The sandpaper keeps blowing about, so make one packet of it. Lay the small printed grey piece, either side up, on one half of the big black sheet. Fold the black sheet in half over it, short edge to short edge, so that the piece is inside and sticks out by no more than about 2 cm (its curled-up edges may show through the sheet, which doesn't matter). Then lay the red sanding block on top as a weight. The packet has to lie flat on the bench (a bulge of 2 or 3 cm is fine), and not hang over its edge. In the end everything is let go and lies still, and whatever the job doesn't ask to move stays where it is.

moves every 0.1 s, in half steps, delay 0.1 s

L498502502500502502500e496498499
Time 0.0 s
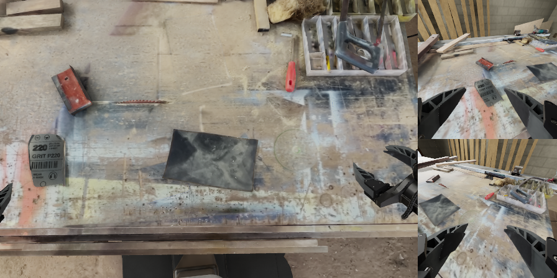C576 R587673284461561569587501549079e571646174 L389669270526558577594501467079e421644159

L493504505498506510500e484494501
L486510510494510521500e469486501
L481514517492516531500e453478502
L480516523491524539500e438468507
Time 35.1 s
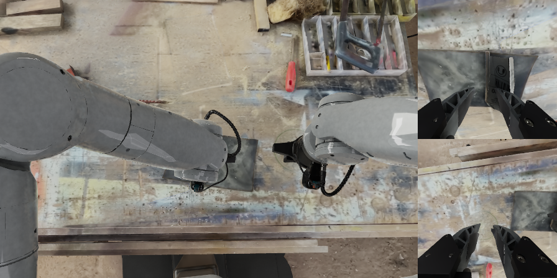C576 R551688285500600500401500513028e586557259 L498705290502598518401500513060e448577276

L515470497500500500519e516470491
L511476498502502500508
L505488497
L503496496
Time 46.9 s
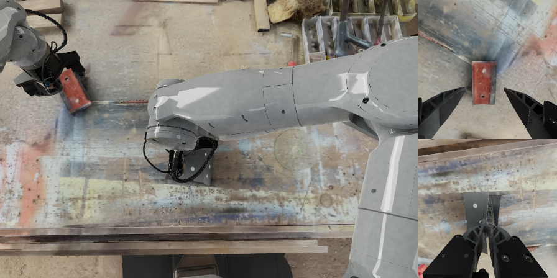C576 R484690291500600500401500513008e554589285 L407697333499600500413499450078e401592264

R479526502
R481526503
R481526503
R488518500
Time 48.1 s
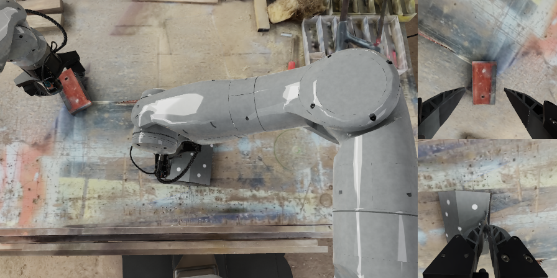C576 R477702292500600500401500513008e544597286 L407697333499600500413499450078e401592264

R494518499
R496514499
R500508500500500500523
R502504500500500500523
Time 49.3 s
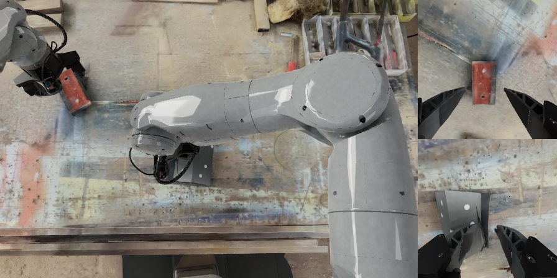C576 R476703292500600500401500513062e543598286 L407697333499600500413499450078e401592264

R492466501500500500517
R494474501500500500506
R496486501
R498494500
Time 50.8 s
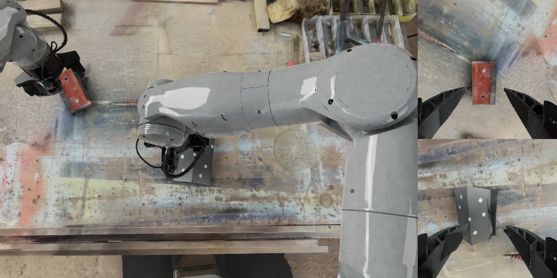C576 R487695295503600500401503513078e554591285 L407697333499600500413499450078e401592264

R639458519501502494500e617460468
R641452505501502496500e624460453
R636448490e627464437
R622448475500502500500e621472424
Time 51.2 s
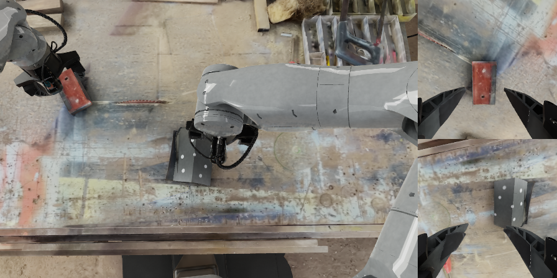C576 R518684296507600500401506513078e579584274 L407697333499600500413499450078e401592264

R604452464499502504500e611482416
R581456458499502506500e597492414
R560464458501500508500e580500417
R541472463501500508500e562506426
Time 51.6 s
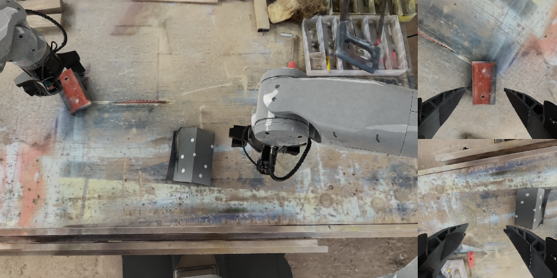C576 R532677288503600499401503513078e596582262 L407697333499600500413499450078e401592264

R528478468501500506500e545508443
R516488480e527506464
R506496491e511502484
hold
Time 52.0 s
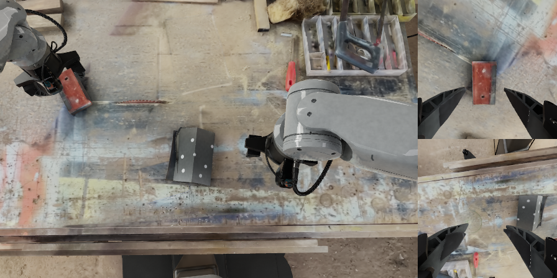C576 R535674284500600500401500513078e603583253 L407697333499600500413499450078e401592264

hold
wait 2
L502512502
L502524502
L504530501
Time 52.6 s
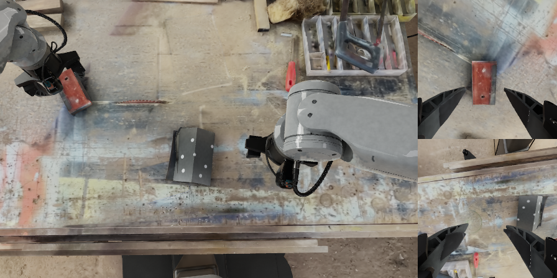C576 R536674284500600500401500513078e603583253 L407699333499600500413499450078e402593265

L504530501500498500500e525502517
L504530503e529500519
L492528501
L494528501
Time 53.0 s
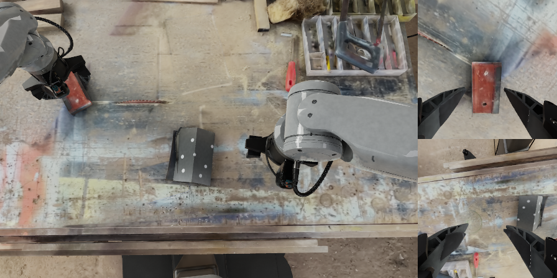C576 R536674284500600500401500513078e603583253 L408706334500600500414500449078e406595268

L500524500
L500512500500498500460e517500509
L500504500500498500460
L496500501500500502460
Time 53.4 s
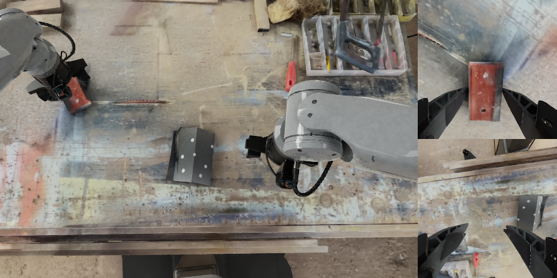C576 R536674284500600500401500513078e603583253 L408708333500600500414500448062e408596269

L500500502500500500460
L502500500500500500460
L502500500500500500460
L502488500
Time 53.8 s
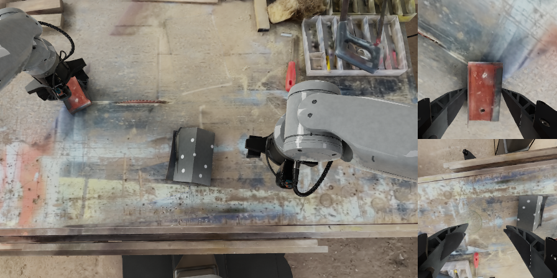C576 R536674284500600500401500513078e603583253 L408708334500600500414500448062e408595269

L502476500
L500468502
L498468502
L498468500e506464501
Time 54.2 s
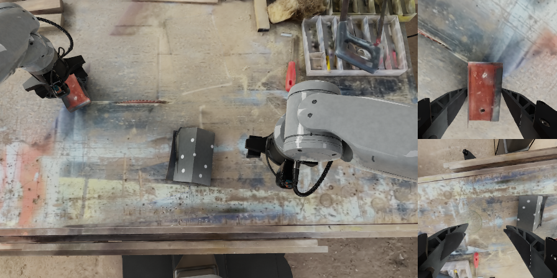C576 R536674284500600500401500513078e603583253 L408703334500600500414500448062e408592269

L498468500e510462502
L494468499
L496474499
L498486500
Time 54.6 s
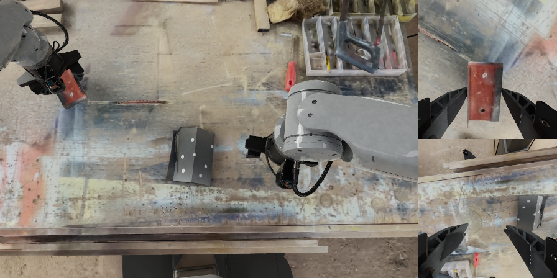C576 R536674284500600500401500513078e603583253 L408697334500600500414500448062e408587269

L498494500
hold
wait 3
L513500498500504500490e502498500
L553502497500510498490e513492506
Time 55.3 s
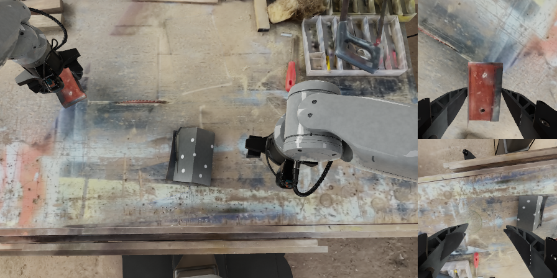C576 R536674284500600500401500513078e603583253 L408697333500600500414499449062e409585269

L611504495501518496490e528484513
L665502485501526496490e545476518
L695500464501532496490e555470520
L711498436501538496490e562466517
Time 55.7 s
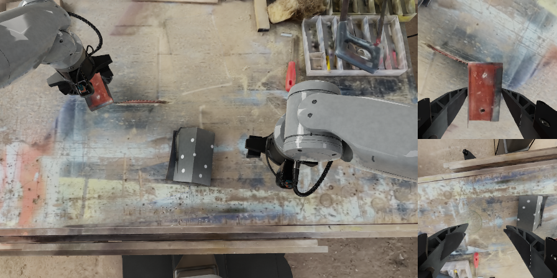C576 R536674284500600500401500513078e603583253 L436697330501600501407501463062e416581271

L705496409500542498490e566464516
L689494386500544500490e569464512
L661492372500542502490e568466508
L629494371500538502490e562470503
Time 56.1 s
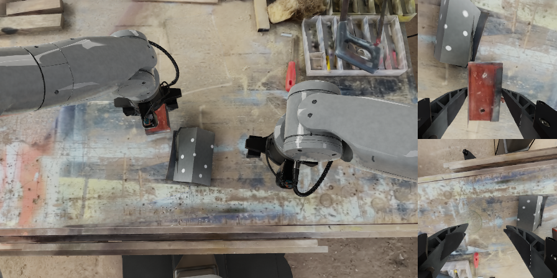C576 R536674284500600500401500513078e603583253 L477697306501600501400501493062e430574274

L594494383500534502490e553476501
L562496405499526504490e541482499
L535496441500516502490e527490499
L517498475500508500490e510496500
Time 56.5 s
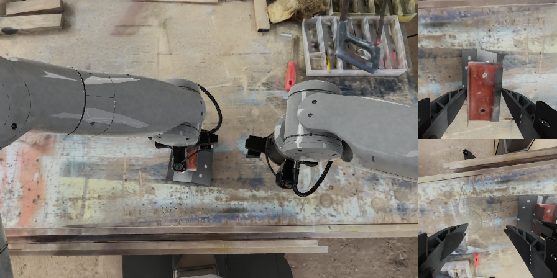C576 R536674284500600500401500513078e603583253 L487696290500600500400500508062e437571274

L507498497
hold
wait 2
L500512500
L498524502
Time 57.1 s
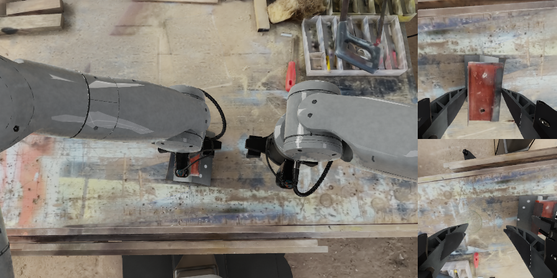C576 R536674284500600500401500513078e603583253 L488696290500600501400500509062e438571274

L494530499
L494530501
L494528501
L496528501e522506504
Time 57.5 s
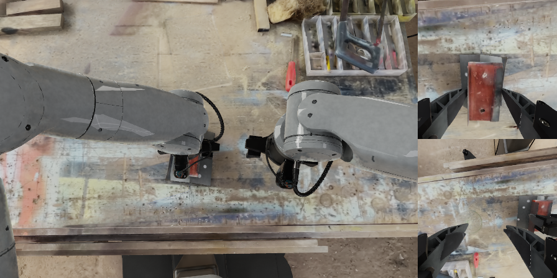C576 R536674284500600500401500513078e603583253 L487702290500600500400499509062e439574275

L498524500e526502503
L498514500
L498508500500498500518
L498504500500498500518
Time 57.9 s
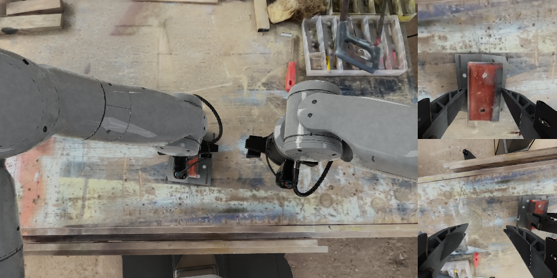C576 R536674284500600500401500513078e603583253 L486705291500600501400500509070e442575275

L498504500500500500516
hold
hold
hold
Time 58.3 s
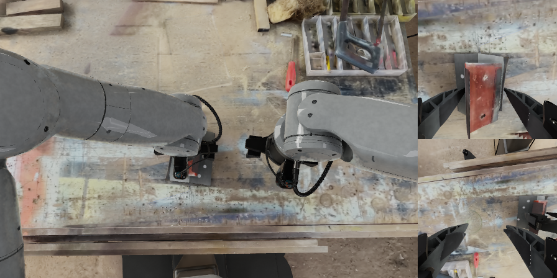C576 R536674284500600500401500513078e603583253 L486705290500600501400500509078e442575275

hold
L500488500
L500476500
L502468500
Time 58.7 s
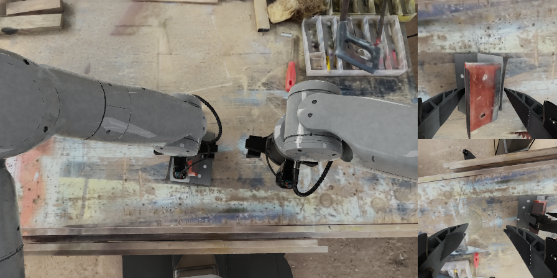C576 R536674284500600500401500513078e603583253 L486702291499600501400499509078e442573275

L502466500e502468490
L500466498e502468488
L500468500
L500482498
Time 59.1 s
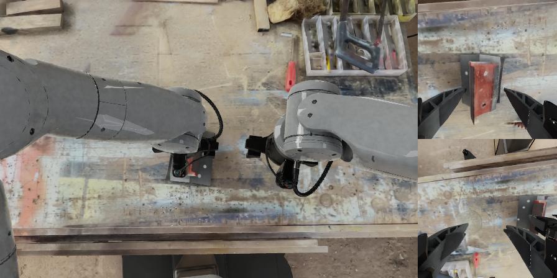C576 R536674284500600500401500513078e603583253 L486697291499600501400499509078e441569273

L500492500
hold
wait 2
L499484496498498500500e482498499
L493452493494498499500e445494492
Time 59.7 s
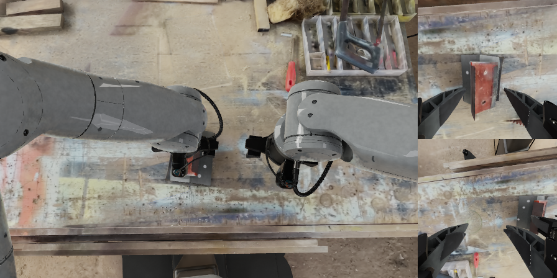C576 R536674284500600500401500513078e603583253 L485694290499600499400499508078e435567272

L487414496494498499500e406490483
L479388506e385490471
L477386514505502497500e393494465
L483418515507502495500e426498470
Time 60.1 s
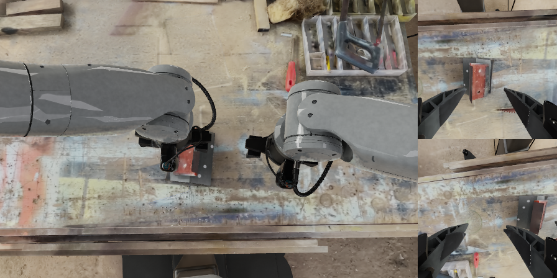C576 R536674284500600500401500513078e603583253 L480676291498600498400498508078e423566269

L495464505e468498486
L500492500
hold
hold
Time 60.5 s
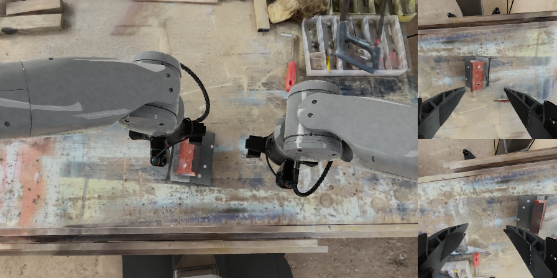C576 R536674284500600500401500513078e603583253 L479672291500600500400500508078e416566266

hold
hold
hold
hold
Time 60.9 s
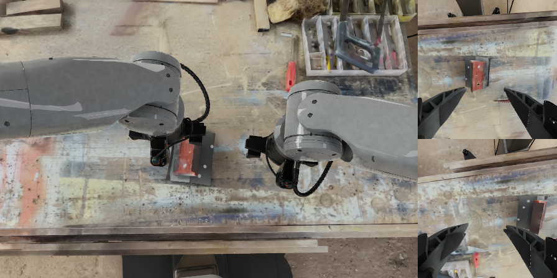C576 R536674284500600500401500513078e603583253 L479672291500600500400500508078e416566266

hold
hold
hold
hold
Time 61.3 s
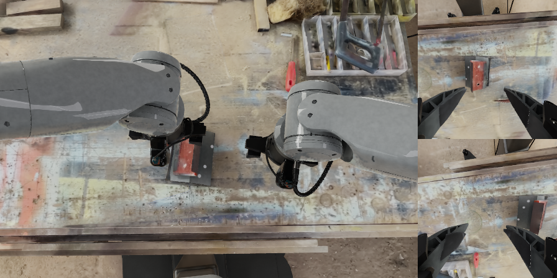C576 R536674284500600500401500513078e603583253 L479672292500600500400500508078e416566266

hold
hold
hold
hold
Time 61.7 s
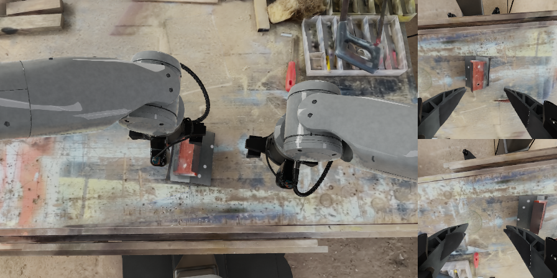C576 R536674284500600500401500513078e603583253 L479672292500600500400500508078e416566266

done
